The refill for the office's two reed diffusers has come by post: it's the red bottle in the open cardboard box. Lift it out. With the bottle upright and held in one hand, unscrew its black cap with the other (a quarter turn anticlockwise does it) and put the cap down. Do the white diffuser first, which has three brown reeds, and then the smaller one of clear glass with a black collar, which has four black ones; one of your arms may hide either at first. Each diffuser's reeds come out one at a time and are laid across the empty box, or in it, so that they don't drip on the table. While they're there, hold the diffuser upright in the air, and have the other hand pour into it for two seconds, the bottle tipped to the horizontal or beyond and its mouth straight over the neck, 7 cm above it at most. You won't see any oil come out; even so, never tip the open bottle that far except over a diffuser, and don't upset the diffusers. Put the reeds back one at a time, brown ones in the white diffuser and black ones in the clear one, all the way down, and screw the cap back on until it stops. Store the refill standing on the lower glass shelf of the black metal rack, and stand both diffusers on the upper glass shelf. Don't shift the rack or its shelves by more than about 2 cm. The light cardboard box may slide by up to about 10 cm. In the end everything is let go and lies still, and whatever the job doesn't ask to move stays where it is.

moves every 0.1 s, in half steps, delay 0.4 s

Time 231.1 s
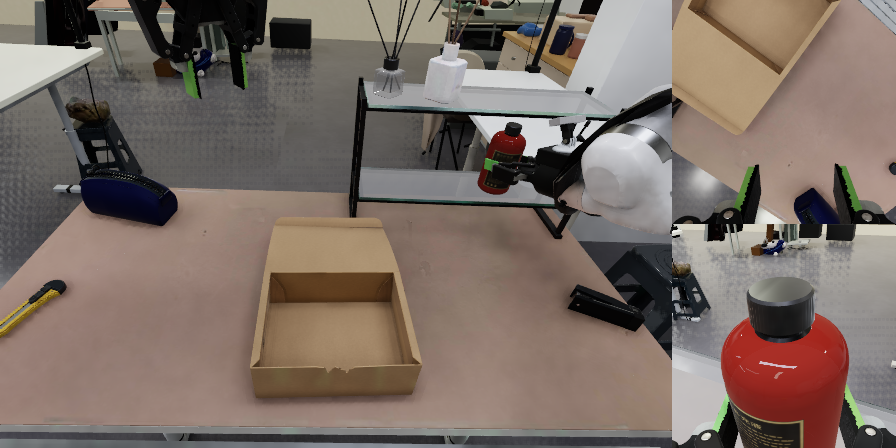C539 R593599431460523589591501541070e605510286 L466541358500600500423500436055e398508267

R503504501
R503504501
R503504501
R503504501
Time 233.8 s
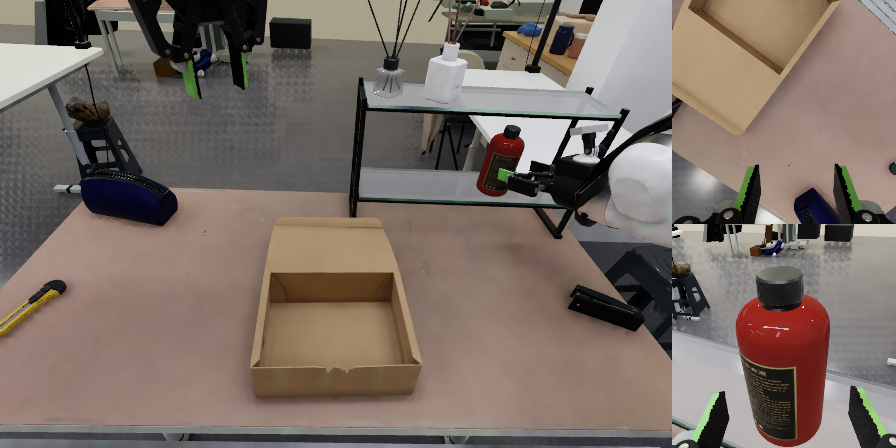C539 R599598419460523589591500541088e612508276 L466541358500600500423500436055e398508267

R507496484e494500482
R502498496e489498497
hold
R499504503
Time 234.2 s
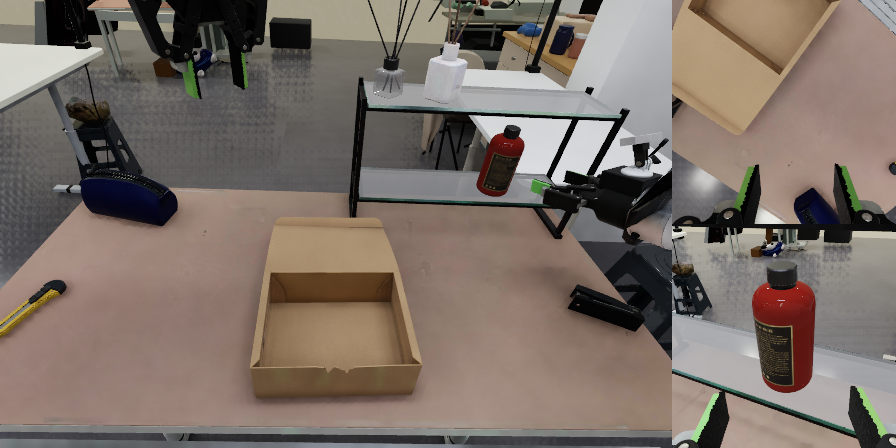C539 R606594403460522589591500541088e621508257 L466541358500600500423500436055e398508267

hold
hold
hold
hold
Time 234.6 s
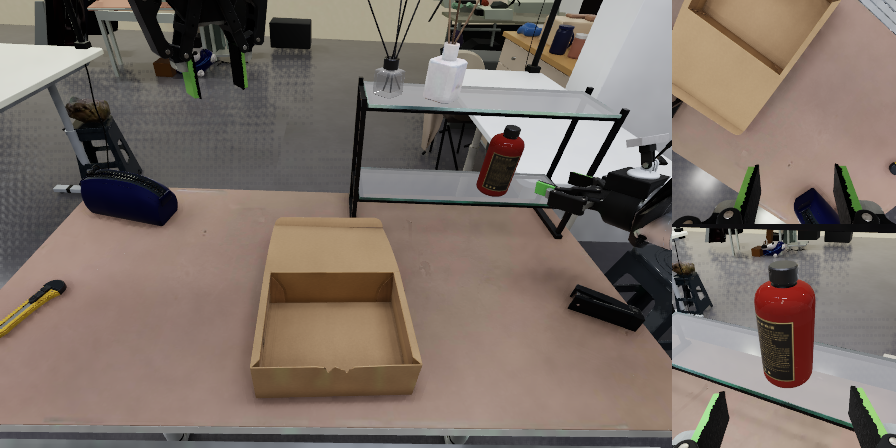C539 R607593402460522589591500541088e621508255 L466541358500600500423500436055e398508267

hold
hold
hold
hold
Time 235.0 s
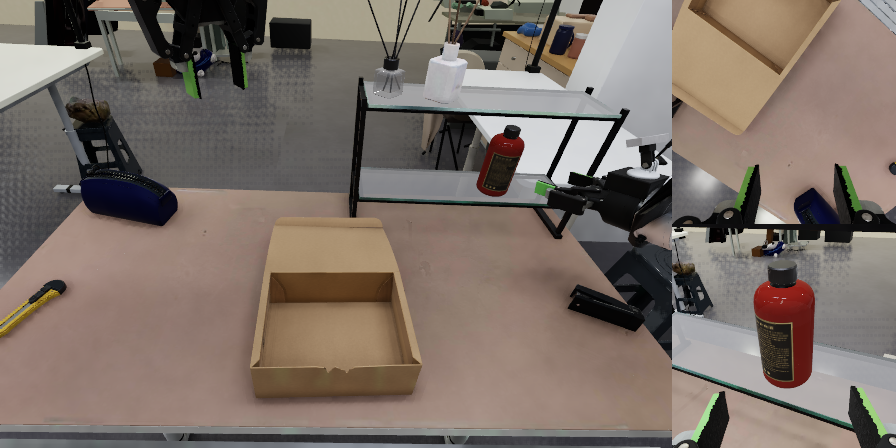C539 R607593402460522589591500541088e621508255 L466541358500600500423500436055e398508267

hold
hold
hold
hold
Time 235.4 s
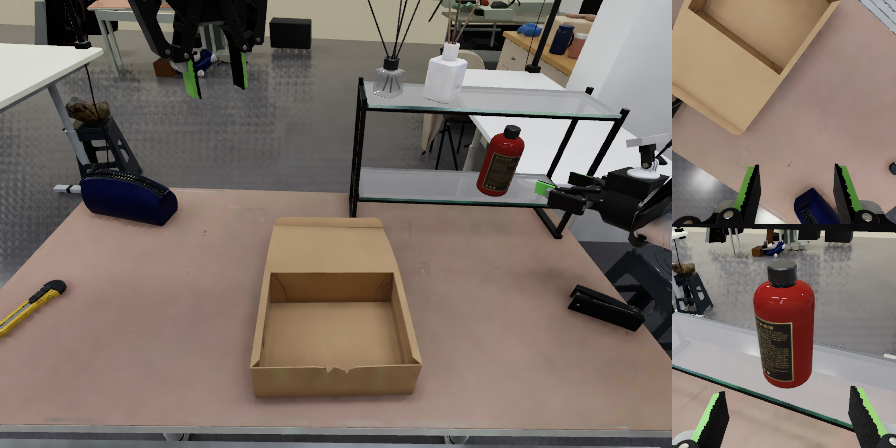C539 R607593402460522589591500541088e621508255 L466541358500600500423500436055e398508267

hold
hold
hold
hold
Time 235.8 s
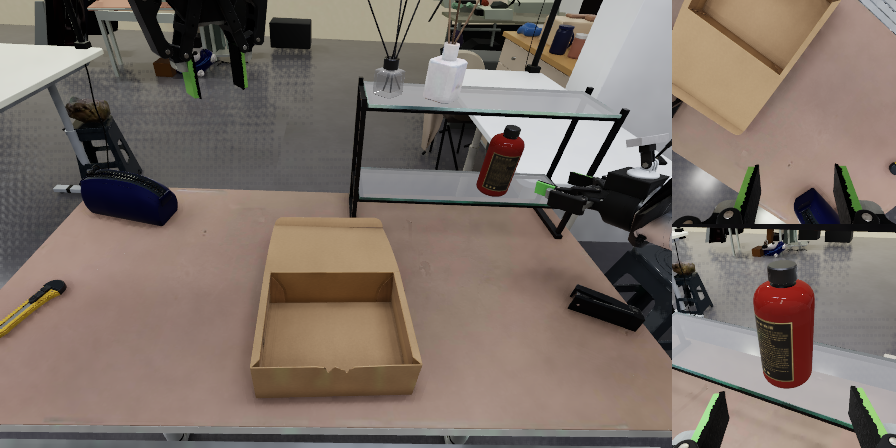C539 R607593402460522589591500541088e621508255 L466541358500600500423500436055e398508267

done
